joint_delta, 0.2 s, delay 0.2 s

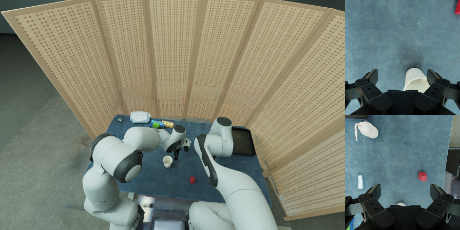R joints 0 -41 1 -153 0 113 45, 337 -250 318, 2 -1 -100, -100 -1 -2, 85. L joints -12 10 -24 -136 8 144 2, 409 -46 122, -1 2 -100, -100 -3 0, 85. Camera -104 -22 1148, 66 2 -75, 7 -100 3

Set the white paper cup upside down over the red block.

L523425501411442528571500
